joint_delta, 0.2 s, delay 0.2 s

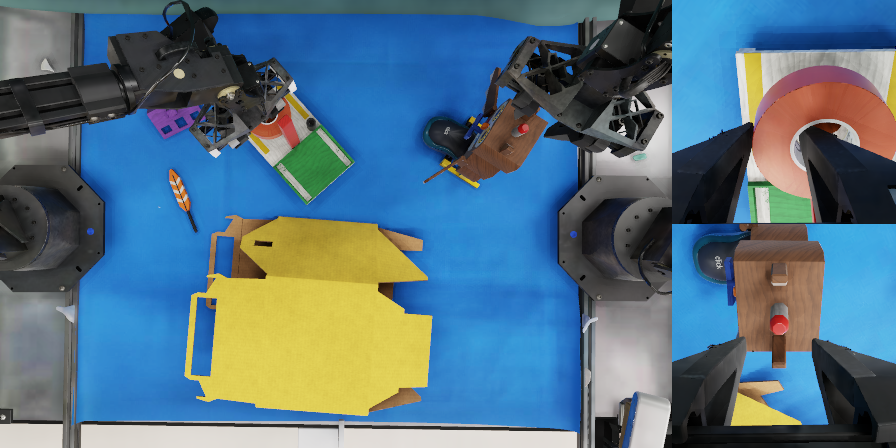R joints -33 -17 22 1 85 88, 138 -242 228, -1 0 -100, -51 -86 1, 36. L joints 26 14 18 1 59 -106, 171 125 66, 0 3 -100, 67 -74 -2, 24. Camera 3 -3 722, 2 0 -100, 2 -100 0

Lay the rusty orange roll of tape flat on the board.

R499499500499501500499 L500505495497501497476
